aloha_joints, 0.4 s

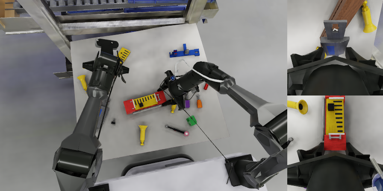R joints 20 115 -80 39 57 85, 341 -38 22, -6 55 -84, 99 10 0, 50. L joints -22 121 -108 17 67 -12, 477 167 84, 37 13 -92, 21 95 22, 44. Camera 161 84 750, 27 -6 -96, -19 -98 1
[-0.385, 2.104, -1.894, 0.289, 1.161, -0.204, 0.52, 0.345, 2.003, -1.396, 0.689, 1.003, 1.478, 0.59]

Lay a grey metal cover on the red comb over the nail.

[-0.403, 2.004, -1.766, 0.062, 1.108, 0.184, 0.00, 0.345, 2.003, -1.396, 0.689, 1.003, 1.478, 0.09]
